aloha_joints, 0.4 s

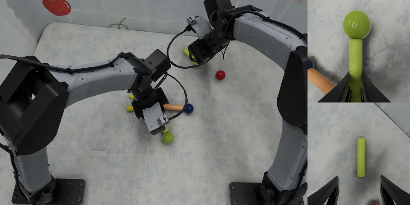R joints 18 120 93 -43 -7 -17, 450 -139 73, 29 22 -93, 60 -80 0, 62. L joints -44 116 77 -46 24 112, 228 -3 31, -23 -34 -91, -41 88 -23, 16. Camera -11 2 696, 40 2 -92, 2 -100 -1
[-0.763, 2.028, 1.341, -0.807, 0.414, 1.961, 0.16, 0.323, 2.100, 1.625, -0.747, -0.117, -0.301, 0.63]

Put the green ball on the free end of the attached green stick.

[-0.763, 2.028, 1.341, -0.807, 0.414, 1.961, 0.00, 0.325, 2.097, 1.615, -0.742, -0.114, -0.300, 0.63]
